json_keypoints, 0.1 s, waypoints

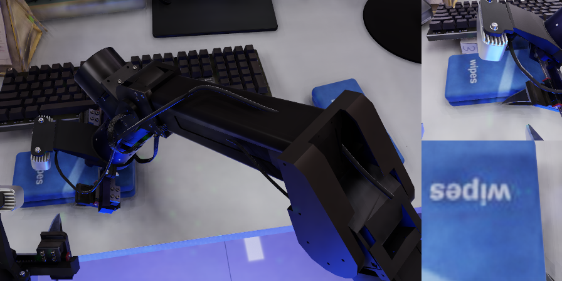R 431 84 12, 7 60 -80, 99 -10 0, 77. L 333 145 96, 86 -19 -48, -22 -98 -1, 79. Camera 70 -27 611, 53 -12 -84, -23 -97 0
{"right": {"points": [423.4, 12.5, 108.1, 383.4, 89.5, 12.3, 479.4, 79.5, 12.7]}, "left": {"points": [230.2, 167.7, 153.6, 322.2, 96.6, 95.7, 343.8, 193.6, 96.3]}}

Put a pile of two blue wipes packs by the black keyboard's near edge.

{"right": {"points": [422.3, 14.4, 108.3, 388.7, 90.6, 13.0, 468.6, 82.3, 12.1]}, "left": {"points": [230.7, 167.4, 153.3, 323.1, 96.5, 95.6, 344.5, 194.0, 96.3]}}
